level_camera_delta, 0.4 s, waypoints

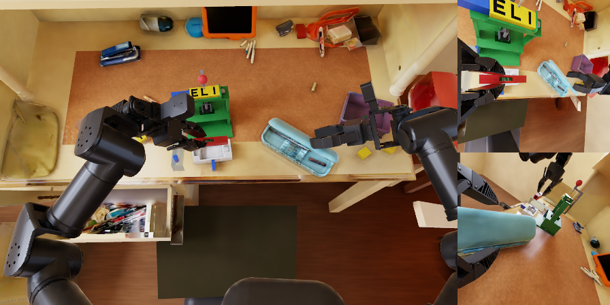R 232 905 356, -89 46 1, 38 71 59, 82. L -76 850 332, 60 80 5, 9 0 -100, 19. Camera 974, 0 94 33, 100 0 0

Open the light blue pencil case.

R504461492517527487435 L500500500500500500481
